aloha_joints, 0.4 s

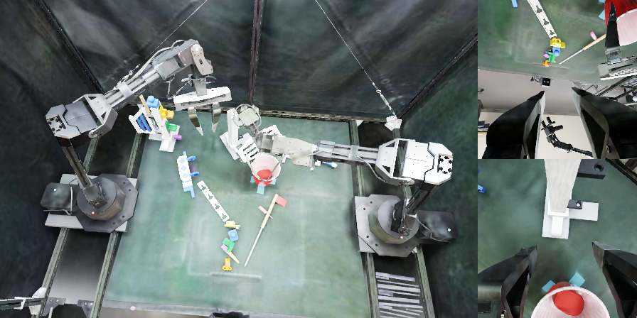R joints -17 13 7 -27 39 47, 215 8 141, 42 38 -82, 68 -73 1, 60. L joints 41 14 -22 -31 109 -77, 168 125 291, -51 -16 -84, 35 -94 -4, 29. Camera -229 14 984, 42 2 -91, 8 -100 1
[0.712, 0.244, -0.380, -0.540, 1.909, -1.341, 0.48, -0.291, 0.221, 0.122, -0.478, 0.686, 0.828, 0.99]

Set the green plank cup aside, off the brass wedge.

[0.526, 0.234, -0.297, -0.527, 1.874, -1.388, 0.48, -0.291, 0.221, 0.122, -0.478, 0.686, 0.828, 0.99]
